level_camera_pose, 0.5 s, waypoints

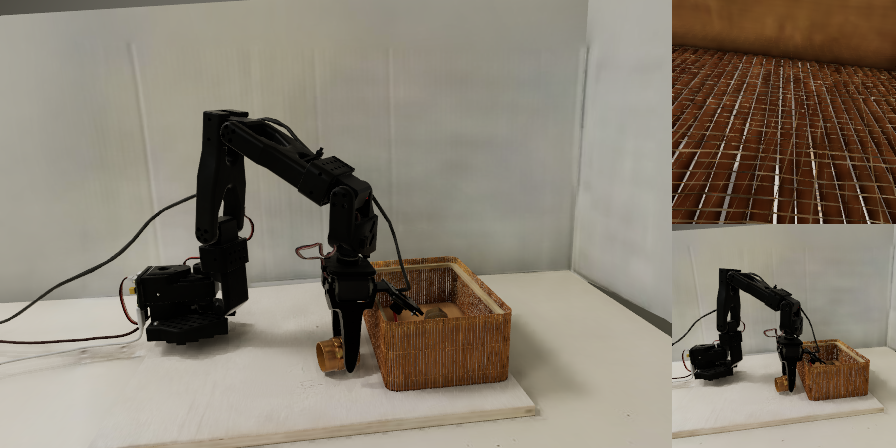R -8 249 536, -13 99 3, 19 6 -98, 49. Camera 272, -1 22 98, 100 6 0
R498562384487599503519506402049

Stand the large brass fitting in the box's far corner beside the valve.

R499563383487599503519506402000
